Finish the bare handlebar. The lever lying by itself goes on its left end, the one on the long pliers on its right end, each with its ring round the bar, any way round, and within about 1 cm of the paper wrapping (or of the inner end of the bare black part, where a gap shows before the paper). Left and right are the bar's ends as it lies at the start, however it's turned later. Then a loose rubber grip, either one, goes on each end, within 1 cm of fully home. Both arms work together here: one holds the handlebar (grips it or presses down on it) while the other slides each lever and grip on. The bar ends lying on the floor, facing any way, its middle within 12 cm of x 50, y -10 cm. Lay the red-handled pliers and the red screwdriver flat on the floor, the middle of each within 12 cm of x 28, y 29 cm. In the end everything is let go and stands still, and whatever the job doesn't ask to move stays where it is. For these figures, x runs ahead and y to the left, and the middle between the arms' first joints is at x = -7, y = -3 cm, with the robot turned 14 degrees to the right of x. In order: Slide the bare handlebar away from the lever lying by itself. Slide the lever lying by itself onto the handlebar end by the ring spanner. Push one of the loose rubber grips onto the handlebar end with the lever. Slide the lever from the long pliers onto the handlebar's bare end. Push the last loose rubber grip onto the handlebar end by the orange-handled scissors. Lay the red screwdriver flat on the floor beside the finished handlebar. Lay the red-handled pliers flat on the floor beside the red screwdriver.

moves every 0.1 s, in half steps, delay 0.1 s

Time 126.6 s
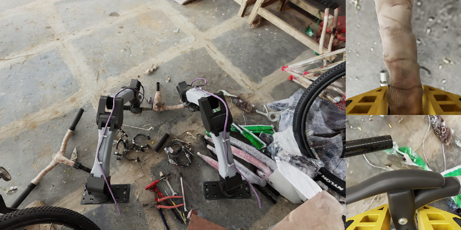C561 R543742398553580527585450482022 L443772411506598519506518402029

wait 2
R516494525508500502490
R531488550518502503490
R540484560520502503490
R544482571524500503490
R541482580526498502490
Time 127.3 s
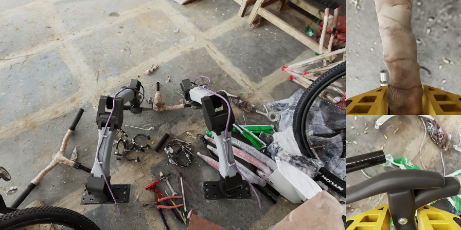C561 R547741403553579531585452476022 L443772411506598519506518402029

R528486570522496503490
R523500577518494501490
R517512575514494501490
R508514562510494501490
R505520550506496500490
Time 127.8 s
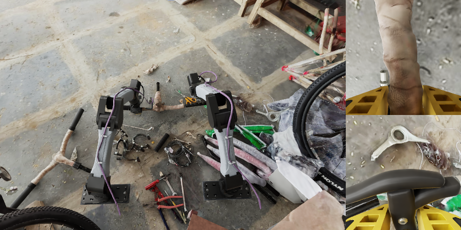C561 R554742416552575540585456471022 L443772411506598519506518402029

R501520542
R498520540
R502520528
R505518522
R505516518
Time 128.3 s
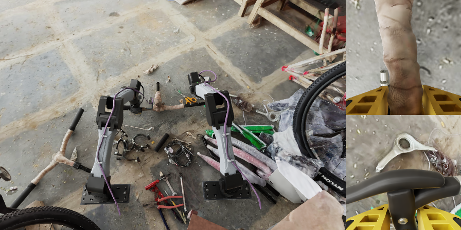C561 R554747423553574541585456471022 L443772411506598519506518402029

R503510516
R501510514
R499510516
R501510518
R501512518
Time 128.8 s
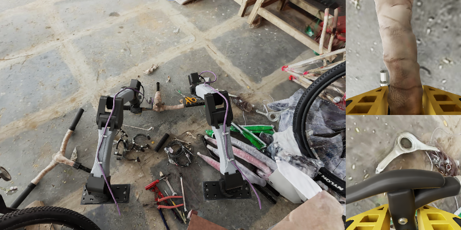C561 R555750424553574541585456471022 L443772411506598519506518402029

R501506514
R501502512
R499498510
R499496510
R499498510
R499498510
R499498510
R499498510
R499498510
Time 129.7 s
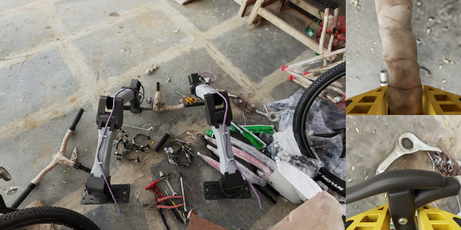C561 R555752425553574541585456471022 L443772411506598519506518402029

R498498508
R498498506
R496500504
R496500502
R496500502
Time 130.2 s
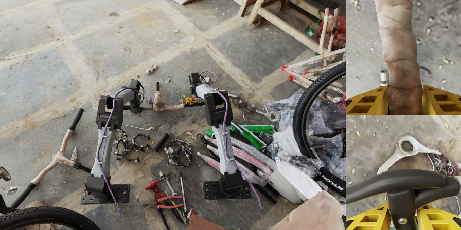C561 R556751426553574542585456471022 L443772411506598519506518402029

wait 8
R478506495498494506490
R459510490494492508490
R461510490494492506490
R461508490496494504490
R457508491498494504490
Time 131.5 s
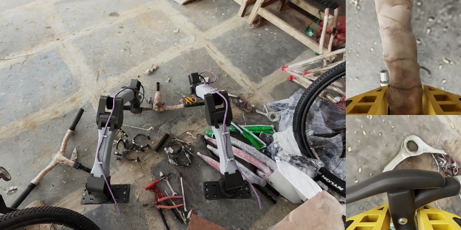C561 R554752426550575543587459473022 L443772411506598519506518402029

R465508490498494502490
R475508489
R487516489496500502490
R493524488
R493528486
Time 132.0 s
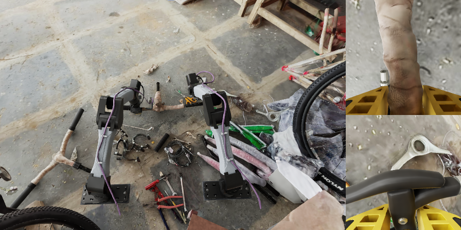C561 R550752426548576544588459475022 L443772411506598519506518402029

R495532486
R493532486496502500490
R493534486
R493534486
R495532486496502502490
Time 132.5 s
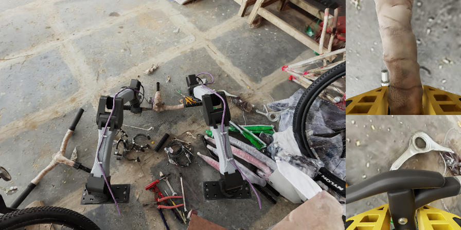C561 R551755426548576543587458475022 L443772411506598519506518402029

R495532486
R493532486
R491532485
R491532485
R491532485
R493532484
R493532484
R495530486
R495530486494502502490
R495528486
R493528486494502502490
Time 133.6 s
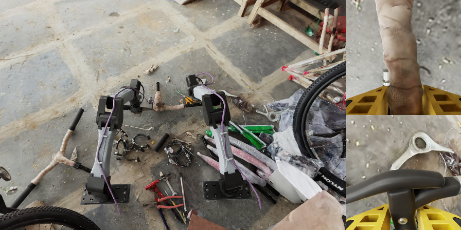C561 R551755426549576543587458475022 L443771411506598519506518402029

R493526484494500502490 L498504500
R493526484494500504490 L500504500
R495526484494502504490
R493526484494502504490 L500504500
R491526485494500504490
R493526484494500504490 L500504500
R493526484494500504490
R493526484494500504490 L500504500
R491526485494500504490
R491526485494500504490 L498504500
R493526484 L500504498
R495526484494502502490
R495526484494502502490 L500504498
R495524484 L500504498
R485532483491498513490 L500504498
R473540480487496523490 L500504498
R471540480484496535490 L500504498
R467540478483496549490 L500504498
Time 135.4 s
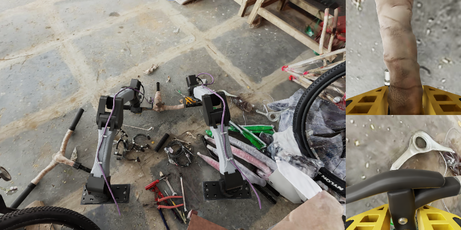C561 R551756426548577543588459475022 L444771411506598519506518402029

R463534478481496557490 L500508498
R459524480484494561490 L500510496
R453512483486494563490 L498516496
R449500485488494565490 L498520494
R447486487490494563490 L496522492
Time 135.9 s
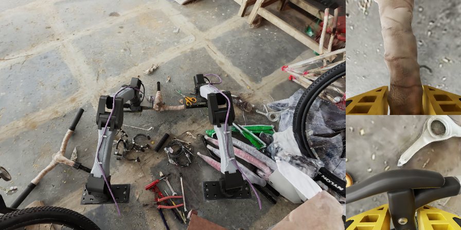C561 R553761425529588537595479477022 L444768411506598520504519402029

R445478489492494563490 L496524492
R447476491495494550490 L496526492
R449474491496496540490 L496526492
R443470491498496528490 L494526492
R443466491499496518490 L494526492
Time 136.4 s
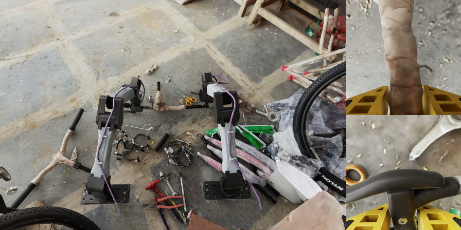C561 R552762425509593535597500476022 L444768412506598520503520402029

R447464493501496514490 L495526490
R445466493501494512490 L495526490496496500490
R443466493501494510490 L495526490496496500490
R440466494501492510490 L495526490496496498490
R445466493501492510490 L495526490496496500490
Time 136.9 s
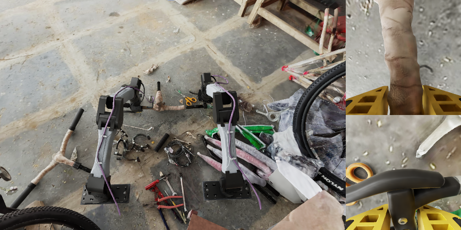C561 R550763424505594535597504474022 L444768412506598520503520402029

R451466493501492510490 L495526490496494500490
R453466493501492510490 L495526490496496498490
R455466493500492508490 L495526490496496498490
R460466494500494508490 L495526490496496500490
R460466494500494508490 L495526490
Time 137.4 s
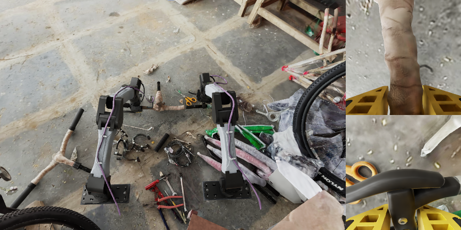C561 R548763424505594535597505475022 L444768412506598520503520402029

R460466494500494508490 L495526490496496498490
R460466494500492508490 L495526490496496498490
R462466494500494508490 L495526490496496498490
R464466494500494508490 L495526490496496498490
R464466494500494508490 L495526490496496498490
R468466494500494506490 L497526490496494498490
R468466496500494508490 L497524490496494500490
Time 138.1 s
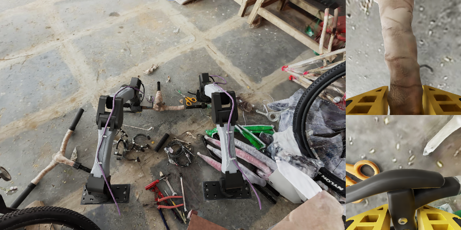C561 R547763424504594535597505475022 L444768412506598520503520402029

R468466496500494508490 L497524490496496500490
R456464503505496512490 L506524492498496496490
R443464511507498518490 L513522491498498494490
R432464510507498516490 L524520493498500492490
R426466510507498514490 L532518494497502490490
R424472509507498510490 L528518494497500490490
R420478509505498510490 L526516494499500490490
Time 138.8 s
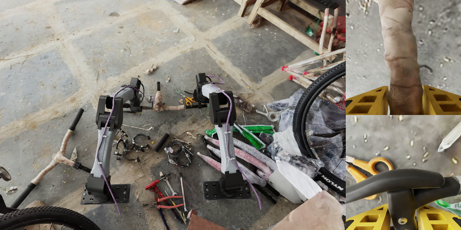C561 R542762424501593536596509475022 L444769412507598520504519402029

R414484509505498510490 L526516496500500492490
R408488508505496510490 L528516496500500492490
R406492508505496510490 L528516496500500492490
R404494508503496510490 L528516496500502492490
R422492507503498510490 L528516496499502490490
